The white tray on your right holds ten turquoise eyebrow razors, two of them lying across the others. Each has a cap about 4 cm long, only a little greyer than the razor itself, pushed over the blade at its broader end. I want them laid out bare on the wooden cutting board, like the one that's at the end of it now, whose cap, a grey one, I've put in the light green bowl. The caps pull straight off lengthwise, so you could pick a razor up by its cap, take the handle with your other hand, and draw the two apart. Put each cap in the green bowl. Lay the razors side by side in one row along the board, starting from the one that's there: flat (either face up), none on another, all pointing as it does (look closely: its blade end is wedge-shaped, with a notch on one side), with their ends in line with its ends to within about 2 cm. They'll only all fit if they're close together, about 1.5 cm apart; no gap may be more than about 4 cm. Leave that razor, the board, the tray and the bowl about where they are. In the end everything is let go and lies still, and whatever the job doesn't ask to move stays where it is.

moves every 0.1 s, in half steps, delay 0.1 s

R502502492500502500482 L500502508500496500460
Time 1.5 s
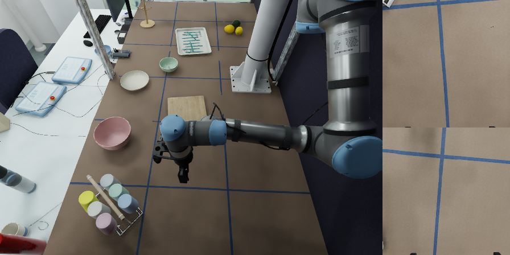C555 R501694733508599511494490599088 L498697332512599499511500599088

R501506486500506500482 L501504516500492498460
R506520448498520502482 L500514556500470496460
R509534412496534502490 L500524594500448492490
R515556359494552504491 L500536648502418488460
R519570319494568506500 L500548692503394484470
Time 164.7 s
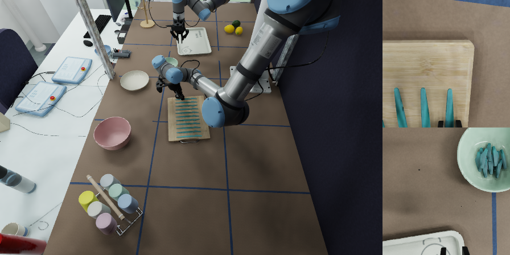C555 R481715589500600500400500504022 L488742475537593503492500600017

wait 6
L498498500
hold
L498474500
L500452500
L503398486
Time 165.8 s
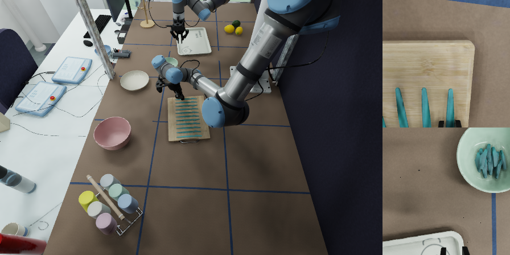C555 R481715589500600500400500504022 L488741475537593503492500600016

L509352472
L519316423
L531294381
L542318338
L549348310
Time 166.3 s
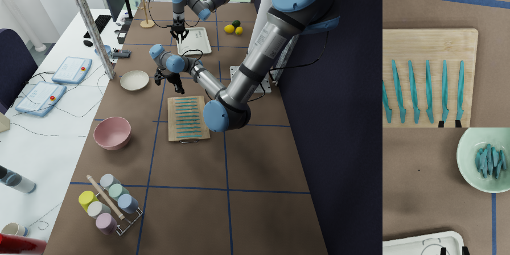C555 R481715589500600500400500504022 L489719467537593503492500600016

L547396322
L542436344
L530466393
L519482431
L513492461
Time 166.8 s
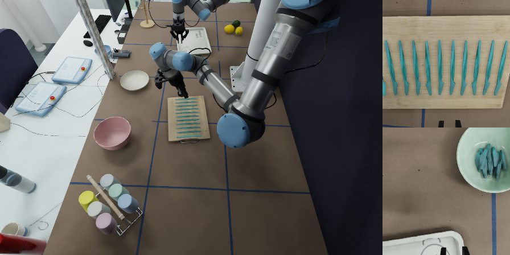C555 R481715589500600500400500504022 L495704443537593503492500600016

L507496482
L504498490
L502500496
hold
hold
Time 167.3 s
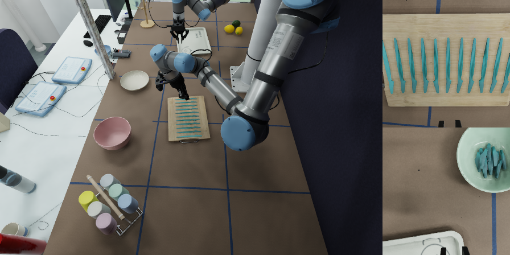C555 R481715589500600501400500504022 L496703440537593503492500600016

hold
hold
hold
hold
hold
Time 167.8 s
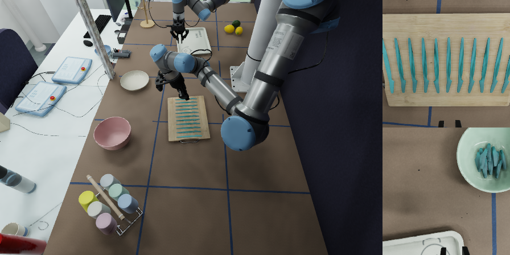C555 R481715589500600500400500504022 L496703439537593503492500600016

hold
hold
hold
hold
hold
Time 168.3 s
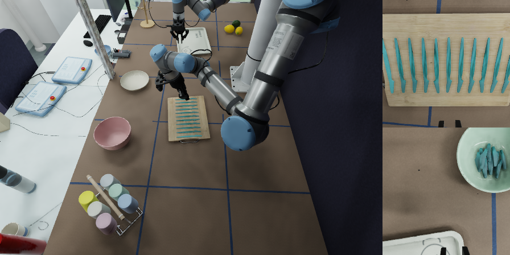C555 R481715589500600500400500504022 L496703439537593503492500600016

hold
hold
hold
hold
hold
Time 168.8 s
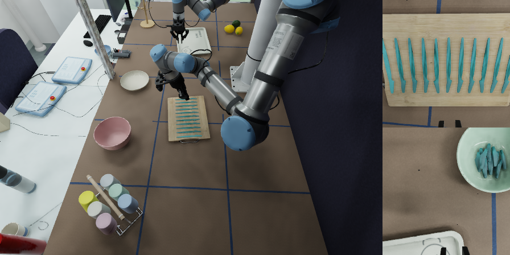C555 R481715589500600500400500504022 L496703439537593503492500600016

done
